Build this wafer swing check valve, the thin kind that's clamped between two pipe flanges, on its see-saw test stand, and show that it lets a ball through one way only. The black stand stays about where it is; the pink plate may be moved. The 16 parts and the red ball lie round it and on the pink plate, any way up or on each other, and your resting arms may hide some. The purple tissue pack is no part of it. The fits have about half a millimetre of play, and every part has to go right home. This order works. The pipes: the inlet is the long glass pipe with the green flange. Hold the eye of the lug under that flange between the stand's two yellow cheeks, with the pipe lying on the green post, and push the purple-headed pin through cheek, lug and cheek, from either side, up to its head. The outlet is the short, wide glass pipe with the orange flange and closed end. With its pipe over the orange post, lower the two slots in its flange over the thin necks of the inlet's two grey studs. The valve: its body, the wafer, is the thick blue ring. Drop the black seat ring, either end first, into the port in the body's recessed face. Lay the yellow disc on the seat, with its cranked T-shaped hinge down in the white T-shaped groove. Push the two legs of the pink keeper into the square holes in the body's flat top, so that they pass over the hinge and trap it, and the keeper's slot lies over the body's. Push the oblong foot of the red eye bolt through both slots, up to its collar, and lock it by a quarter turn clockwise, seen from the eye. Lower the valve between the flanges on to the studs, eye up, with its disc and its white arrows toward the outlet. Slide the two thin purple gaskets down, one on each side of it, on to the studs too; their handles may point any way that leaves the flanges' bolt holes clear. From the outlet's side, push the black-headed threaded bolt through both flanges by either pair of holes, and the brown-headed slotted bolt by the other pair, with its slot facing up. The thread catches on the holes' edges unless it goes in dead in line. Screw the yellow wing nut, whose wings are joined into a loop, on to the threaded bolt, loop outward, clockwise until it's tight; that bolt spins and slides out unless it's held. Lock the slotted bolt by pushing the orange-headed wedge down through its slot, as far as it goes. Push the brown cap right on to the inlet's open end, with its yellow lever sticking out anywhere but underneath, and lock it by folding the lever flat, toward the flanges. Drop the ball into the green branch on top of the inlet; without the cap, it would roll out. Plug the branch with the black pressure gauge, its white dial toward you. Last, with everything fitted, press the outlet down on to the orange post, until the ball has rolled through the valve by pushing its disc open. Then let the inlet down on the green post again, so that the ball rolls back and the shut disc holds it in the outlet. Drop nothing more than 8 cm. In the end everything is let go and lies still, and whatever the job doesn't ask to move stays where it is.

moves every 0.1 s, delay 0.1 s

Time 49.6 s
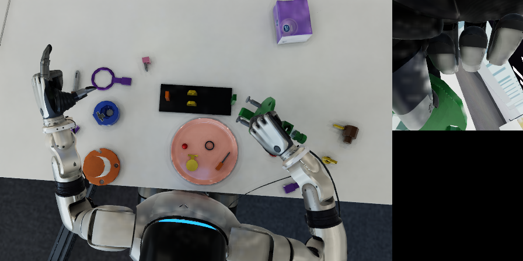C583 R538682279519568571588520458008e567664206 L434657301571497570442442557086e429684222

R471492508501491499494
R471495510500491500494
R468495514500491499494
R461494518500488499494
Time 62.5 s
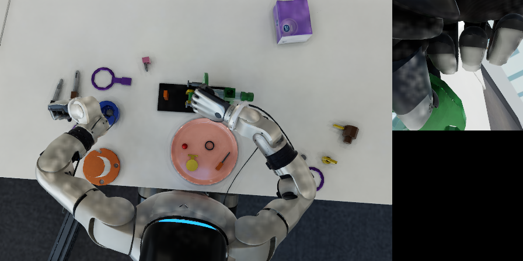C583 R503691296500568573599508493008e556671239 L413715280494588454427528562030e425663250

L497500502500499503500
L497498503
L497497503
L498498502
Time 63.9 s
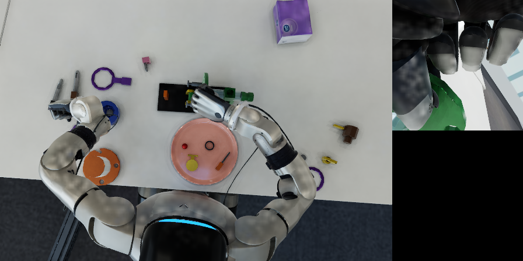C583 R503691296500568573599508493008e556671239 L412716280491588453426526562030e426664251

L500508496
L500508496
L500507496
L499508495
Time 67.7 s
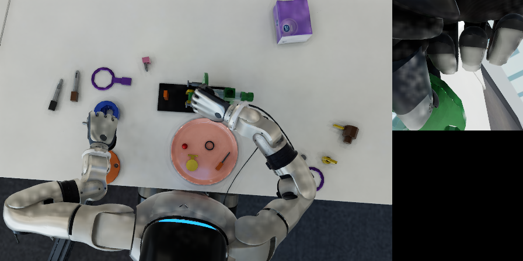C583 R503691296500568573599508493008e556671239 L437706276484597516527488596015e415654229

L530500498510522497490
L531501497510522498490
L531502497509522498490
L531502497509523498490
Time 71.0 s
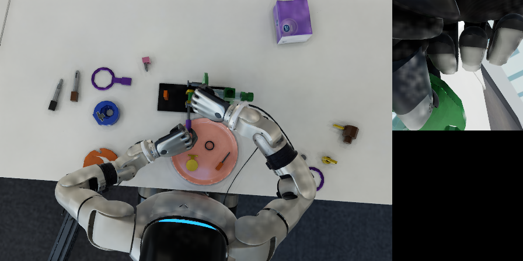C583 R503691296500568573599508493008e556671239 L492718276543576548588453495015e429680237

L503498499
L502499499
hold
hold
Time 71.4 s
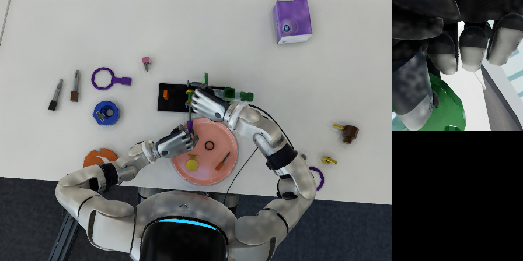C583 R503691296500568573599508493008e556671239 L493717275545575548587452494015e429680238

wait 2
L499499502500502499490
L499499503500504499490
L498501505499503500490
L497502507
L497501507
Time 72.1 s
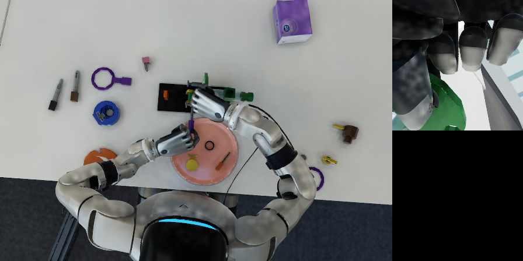C583 R503691296500568573599508493008e556671239 L494717276548575546587451490015e429679239

L497501507
L497501506
L497500506
L497500506
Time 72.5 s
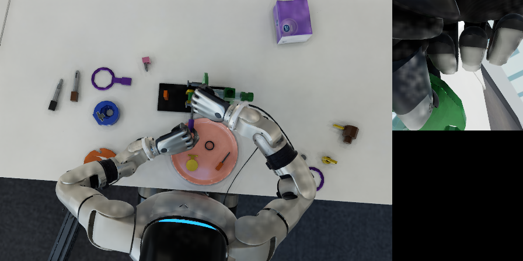C583 R503691296500568573599508493008e556671239 L494717276548575545587451489015e429679239

L497500506
L497499506
L497499506
L498499506
L498499505
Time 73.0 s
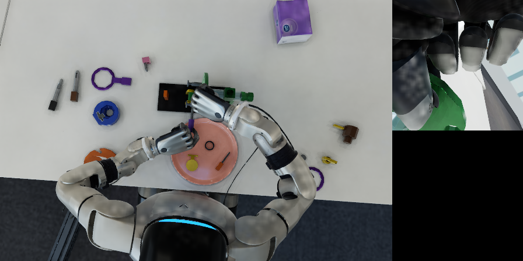C583 R503691296500568574599508493008e556671239 L494717276548575545586451489015e429679239

L498499504
L498499504
L498499503
L498499503
L499499502
L499499502
L499500502
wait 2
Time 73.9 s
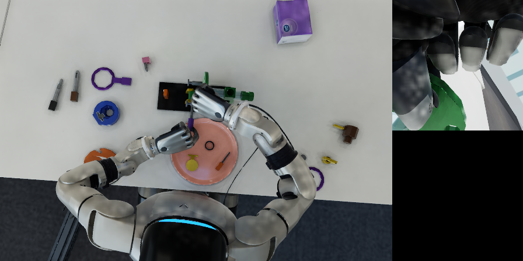C583 R504691296500567574599508492008e556671239 L493717277548575546587451490015e429679239

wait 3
L498500499
L497500498
L495499497
L495500496
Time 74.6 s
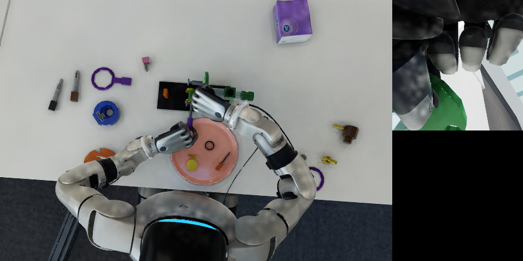C583 R504691296500567574599508492008e556671239 L493717277547575546587451490015e429679239

L497500496
L501502492
L501503492
L502503492
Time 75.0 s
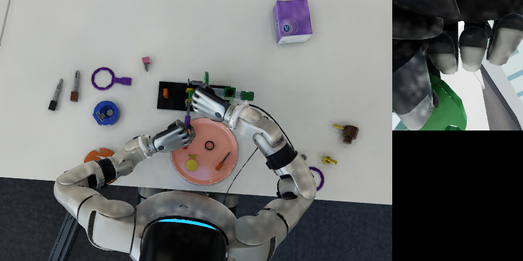C583 R504691296500567574599508492009e556671239 L491716279546574549587452492015e428678239

L502503492
L502503492
L502503492
L502503493
L502502494
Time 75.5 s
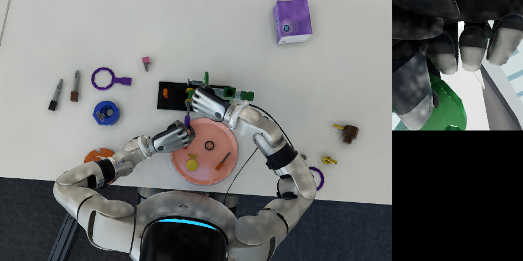C583 R504691296500567574599508492009e556671239 L491716278546574548587451492015e428678239

L502502495
L502502496
L502501498
hold
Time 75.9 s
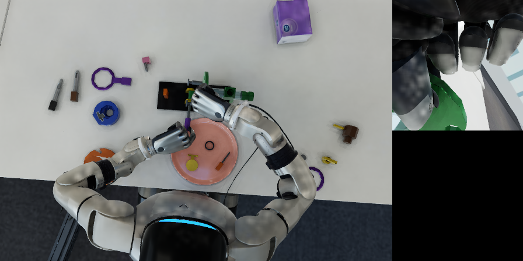C583 R504691296500567574599508493009e556671239 L491717277547575547587451491015e428678238

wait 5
L500500501502497501490
L500500502503495501490
L499500502502496501490
L499499501
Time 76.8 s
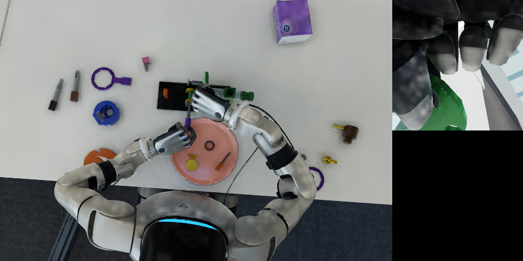C583 R504691296500567574599508493009e556671239 L491717277545575549587452493015e428679238

L500498501
L500498501
L500499501
L500501502
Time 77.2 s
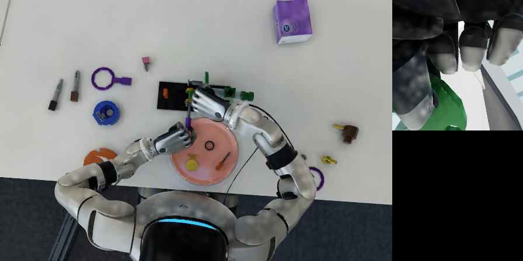C583 R504691296500567574599508493009e556671239 L492717277545575549587452494015e429679238

L499501502
L498500502
L498498503
L499498503
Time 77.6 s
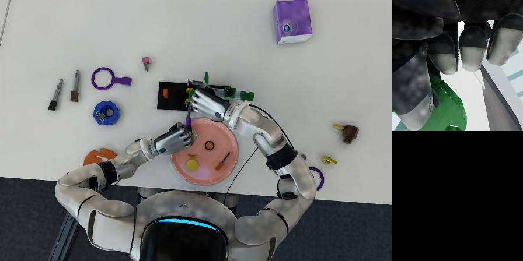C583 R504691296500567574599508493009e556671239 L492717277544575549588452494015e429679238

L499498504
L499498505
L499498505
L499498506
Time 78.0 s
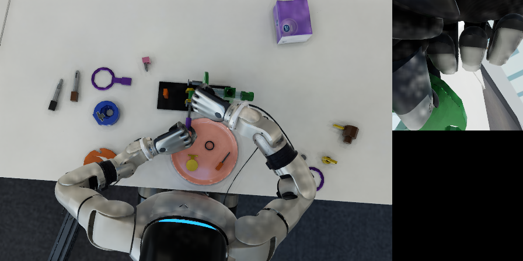C583 R504691296500567574599508493009e556671239 L492717277545575548588452493015e429679238

L499498506
L499498506
L499498506
L499497506
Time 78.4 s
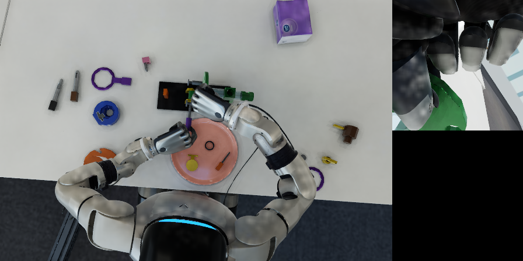C583 R504691296500567574599508492009e556671239 L492717277545575548588452493015e429679238

L499497506
L498497506
L499497505
L499497505
L499497504
L499497504
L499498504
L499498504
L499498504
L499498504
L498498503
L499498503
L499497504
L499498503
L498498500
L497498497
L498497497502499500490
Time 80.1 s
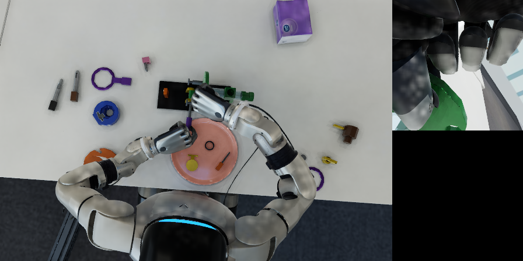C583 R504691296501567574599508492009e556671239 L492717278545575548587452493015e429679239

L498498498
L499500498
L499500498
L499500498
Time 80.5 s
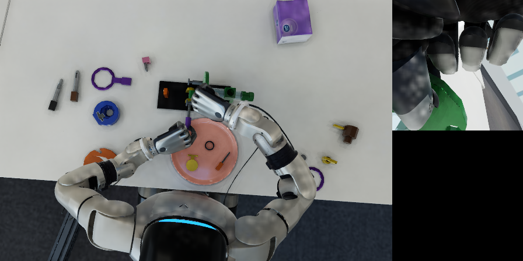C583 R504691296501567574599508492009e556671239 L492717278544575549588452494015e429679238

L499500498
L499500498
L500501498
L501503496
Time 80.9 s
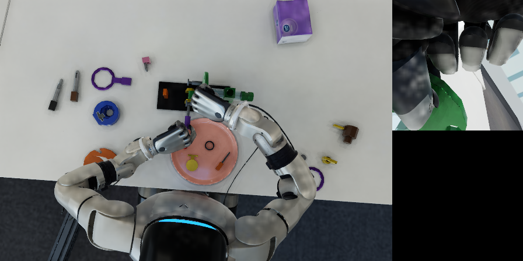C583 R503691296500568574599508493009e556671239 L491716278544574551588452494015e428679238

L501503496
L501503496
L501502496
L501502497
L501502497
L501502497
L501501498
L501501498
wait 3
L500501498
L500501498501499500490
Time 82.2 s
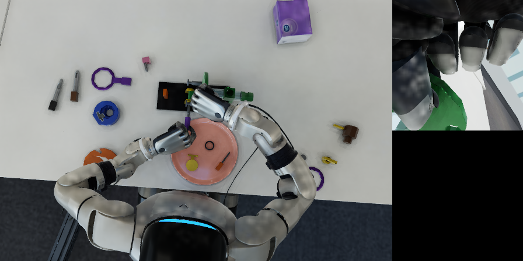C583 R503691296500568574599508493009e556671239 L491716278544574550588452493015e428679238

L500502498
L500500500
L499499502
L499499502
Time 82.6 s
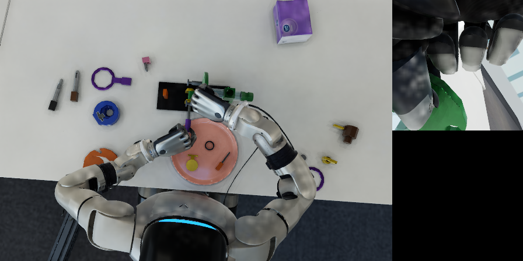C583 R503691296500567574599508493009e556671239 L491717276544575550588453494015e429680237

L498498503
L498497503
L499496503
L500496503
L501497503e500497507
L501498504e501497507
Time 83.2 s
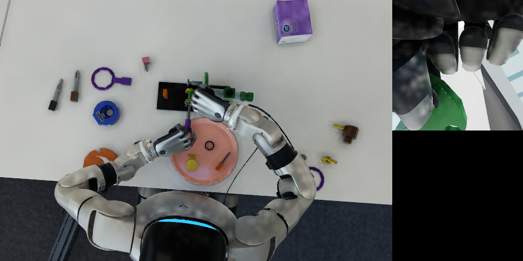C583 R503691296500568574599508493009e556671239 L491717276544574550588453493015e428680237

L500500503
L498502503
L498501503
L497500503
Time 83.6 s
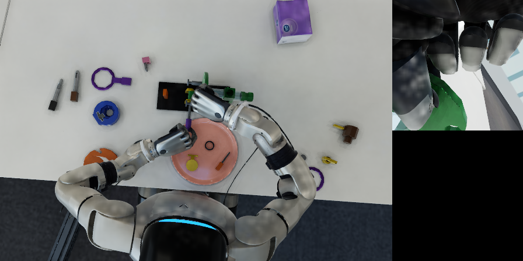C583 R503691296500568574599508493009e556671239 L492718277543574551588453493015e429679239

L498498503
L498497503
L498497504
L499496504
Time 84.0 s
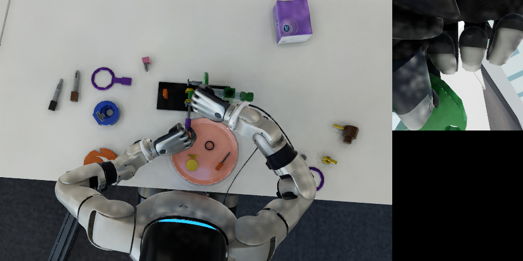C583 R503691296500568574599508493009e556671239 L491718277544574551588453493015e429679239

L500497505
L500497505
L500498506
L500499506
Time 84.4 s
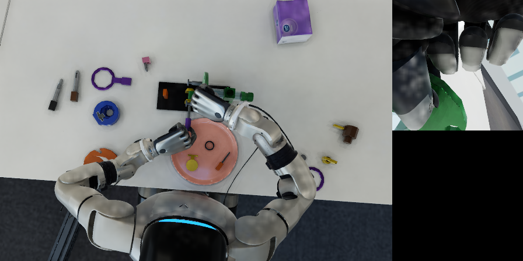C583 R503691296500568574599508493009e556671239 L491717277544574551588453493015e429679239

L499498506
L499497506
L499497506
L499497506
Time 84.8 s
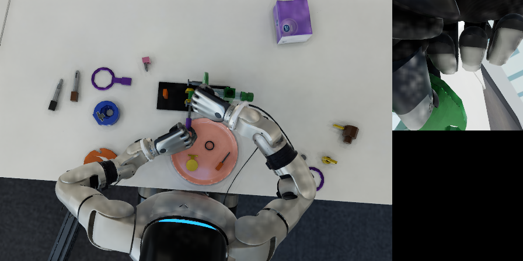C583 R503691296500568574599508493009e556671239 L492718277544575550588453493015e429679239

L498497506
L498497506
L499497505
L499497505
L499497504
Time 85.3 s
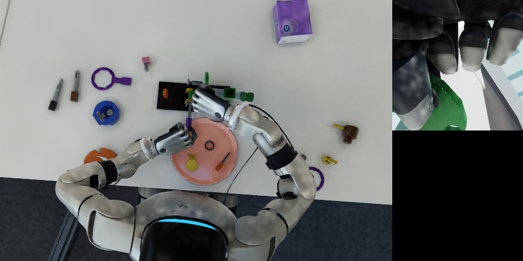C583 R504691296501568574599508492009e556671239 L492718277544575550588453493015e429679239

L499497504
L499498503
L499498503
L499498503
L499498502
L499498502
L499498502
L499499502
L499499502
L499499502
L499499502
L499499502
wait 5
L499499498501499501490
L498499496
L498499496
L498501496
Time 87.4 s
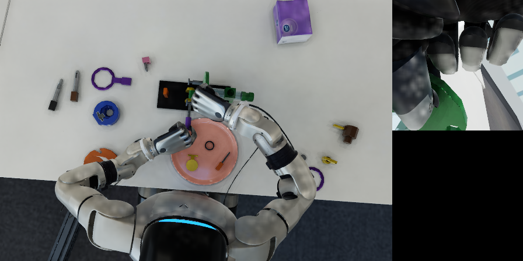C583 R504691296500568574599508492009e556671239 L491716278543573552588452494015e429679239

L501505492499502502490
L501505491498503502490
L501505491498503501490
L501506491497503501490
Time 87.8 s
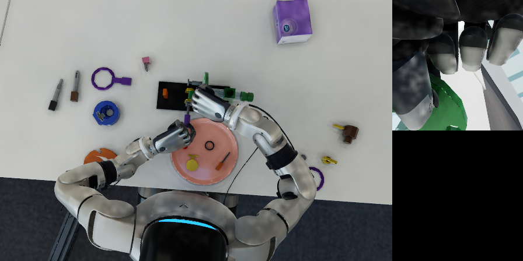C583 R503691296500568574599508493009e556671239 L491716279542573554588453495015e429679239

L502506491498503501490
L502506492498503501490
L502505493498502501490
L502504494498502501490
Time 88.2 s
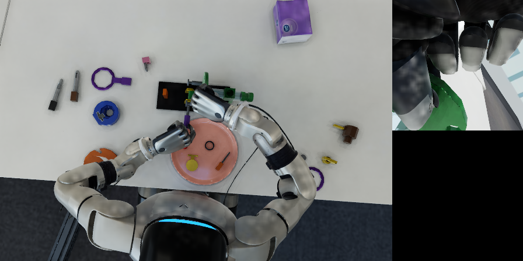C583 R503691296500568574599508493009e556671239 L491716279542572554588453494015e428679239

L502504494
L501503495
L501501498
hold
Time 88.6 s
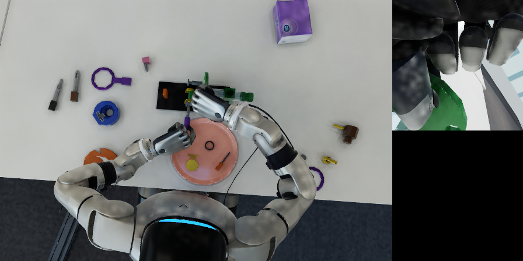C583 R503691296500568574599508493009e556671239 L491717277542574553588454494015e428679239

hold
L500497504
L500497503
L500498503
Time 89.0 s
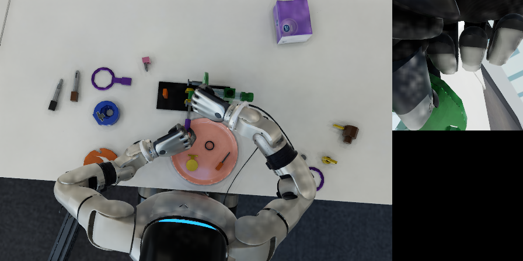C583 R503691296500568574599508493009e556671239 L491717277543575551589454494015e428679239

L499498503
L499499502
L499499502
hold
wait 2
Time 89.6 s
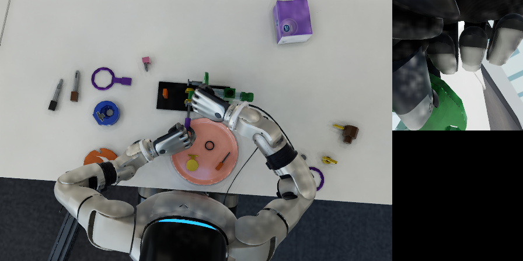C583 R503691296500568574599508493009e556671239 L491717277543574552588454494015e428679239

hold
L500500499500499500490
L500500499500498501490
hold
L500501499
L499501499
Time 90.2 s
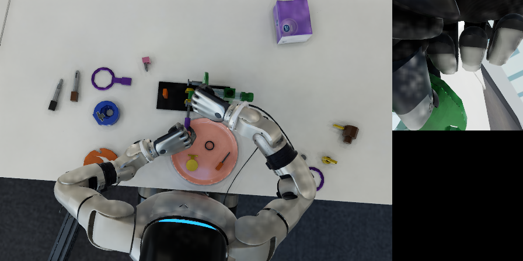C583 R503691296500568574599508493009e556671239 L491717277541574553589454495015e428679238

L498500500
hold
L499499500
L500498500
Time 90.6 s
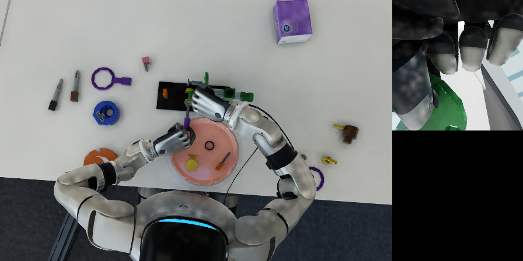C583 R503691296500568574599508493009e556671239 L490717277541574553589454495015e428679238

L501498500
L502498500
L503499500e502498506
L504500500e503499507
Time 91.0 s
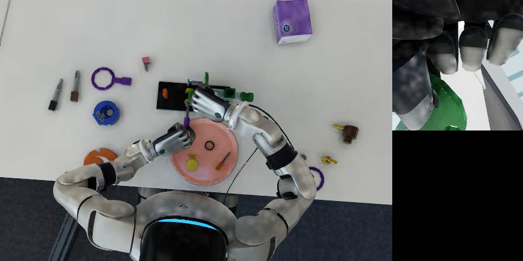C583 R503691296500568574599508493009e556671239 L491716277541574553589454495015e428678239

L503503499
L501503499
L500504500
L500503500
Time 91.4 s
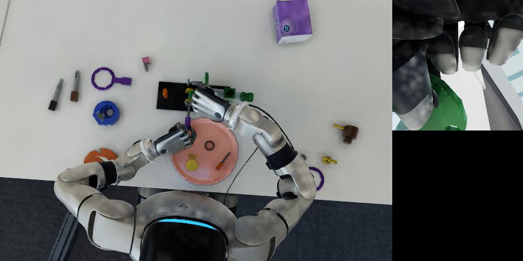C583 R503691296500568574599508493009e556671239 L491716278541574554589454495015e429678240

L499503500
L499502500
L498501500
L499500500
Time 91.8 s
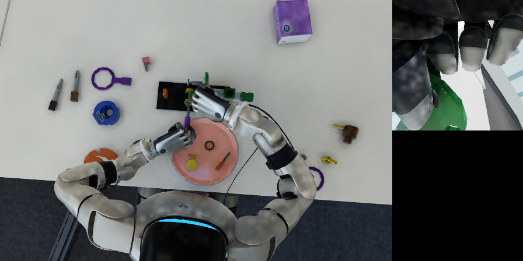C583 R503691296500568574599508493009e556671239 L491717278541573554589454494015e429678240

L499499500
L500499500
L501499501
L502500502
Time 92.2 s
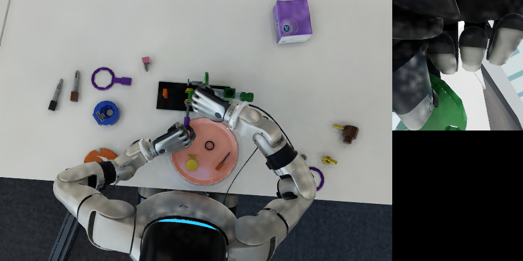C583 R503691296500568574599508493009e556671239 L490716278541574554589454495015e428678240

L502501503
L501502503
L501502503
L501501502
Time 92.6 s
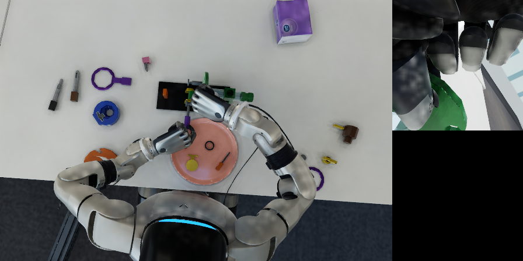C583 R503691296500568574599508493009e556671239 L491716279541573554589454494015e429678241

L501501501
hold
hold
hold
hold
